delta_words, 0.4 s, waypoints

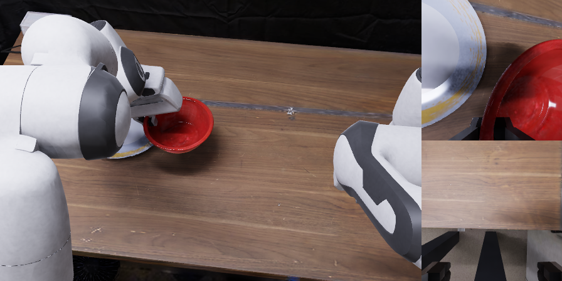R 304 774 477, 0 100 -4, 99 -1 -10, 78. L -143 946 794, 33 94 -3, 94 -33 -11, 3. Camera 1067, 0 79 62, 100 0 0

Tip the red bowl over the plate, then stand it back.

L up 5 near 2 tipaway 0 close 3
